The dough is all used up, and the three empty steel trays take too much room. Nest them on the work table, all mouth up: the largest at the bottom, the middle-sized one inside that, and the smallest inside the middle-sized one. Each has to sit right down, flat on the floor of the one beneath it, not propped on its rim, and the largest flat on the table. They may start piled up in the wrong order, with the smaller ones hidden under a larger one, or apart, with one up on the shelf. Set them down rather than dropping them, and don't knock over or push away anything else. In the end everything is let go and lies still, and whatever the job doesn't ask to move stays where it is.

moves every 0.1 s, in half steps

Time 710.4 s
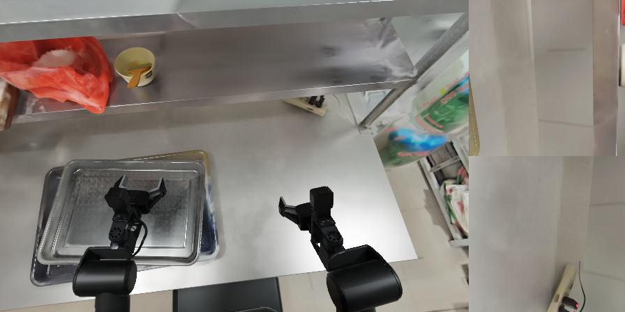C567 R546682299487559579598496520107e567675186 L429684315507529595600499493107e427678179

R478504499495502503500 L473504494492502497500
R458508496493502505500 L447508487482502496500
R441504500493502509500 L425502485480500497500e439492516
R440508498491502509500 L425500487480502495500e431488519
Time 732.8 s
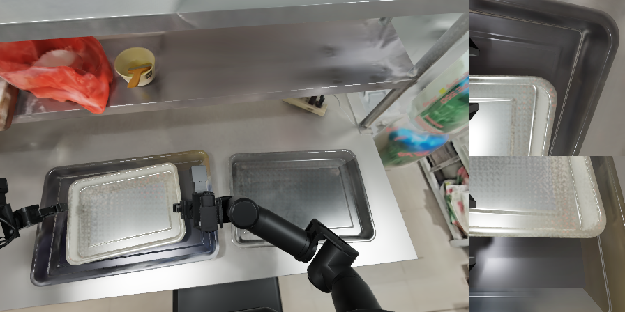C567 R456710294454585525588542520045e558669246 L354710292531585542588458520045e365626204

R486528498 L509524505
R487528494e497496508 L514528504
R491520495e502492512 L507518505
R496516499 L506514503
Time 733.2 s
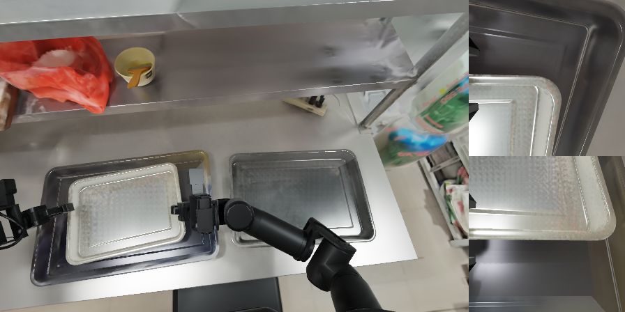C567 R453714293454585525588542520045e557668247 L357714292532585542588458520045e366629205

R496516501 L506512503
R494514499 L506514501
R492512499 L506514501
R494512499 L504514501
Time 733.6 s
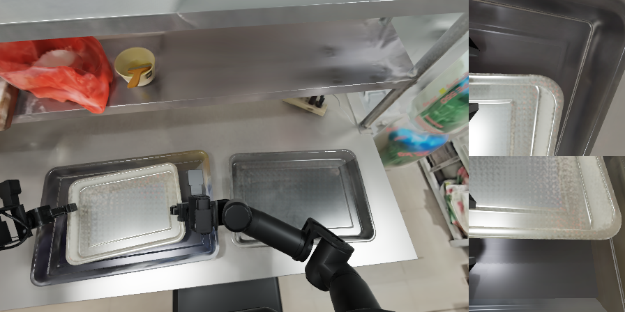C567 R452717293454585525588542520045e556668248 L358717293532585542588458520045e367631205

R494514499e503494510 L504512501
R496508497e504492513 L502508502
R502504500500502500460 L500504502500502500460
R502502502500502500460 L500500502500502500460
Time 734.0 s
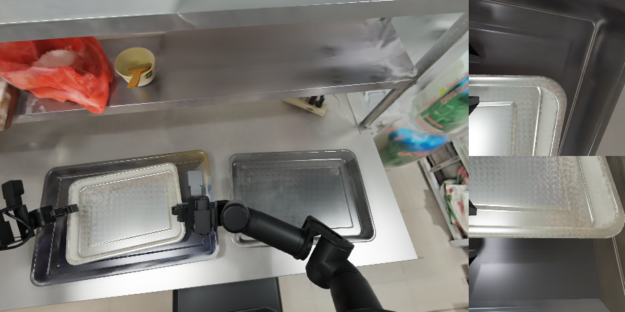C567 R451718293454585525588543519022e556667249 L358718293532585542588457519023e367632206

R498500498500500500469 L500500500500500500468
R500502498500500500488 L498500500500500502487
R500502498500500500488 L498500500500500502488
R500502498500500500488 L498500500500500500488
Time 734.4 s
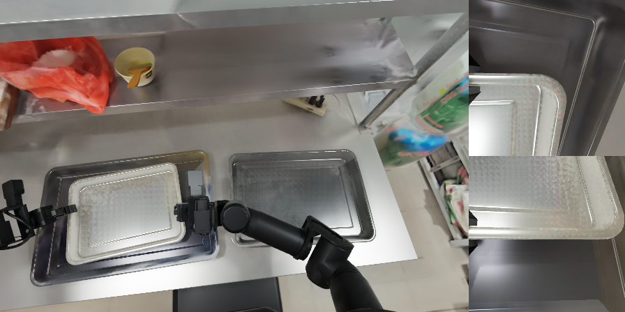C567 R451718293454585525588543519013e556667249 L359718293532585542589458519013e367632206

hold
hold
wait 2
R510478499 L508476501
R520454499 L518452503
